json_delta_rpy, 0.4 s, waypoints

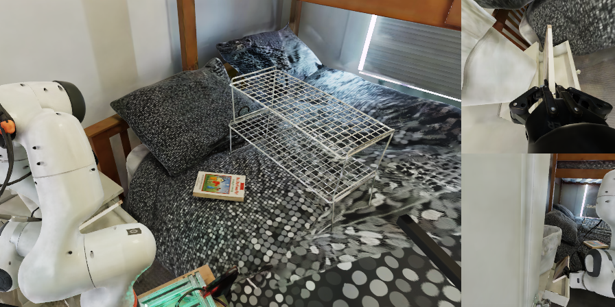R -84 426 -1, 43 73 -53, 30 -67 -68, 15. Camera 67 -483 923, 36 70 -61, 89 -46 0

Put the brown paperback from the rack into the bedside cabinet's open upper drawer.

{"arm": {"position": {"x": -15.0, "y": 32.8, "z": -55.9}, "rotation": {"roll": -0.4, "pitch": 0.1, "yaw": -0.4}, "grip": 0.00}}
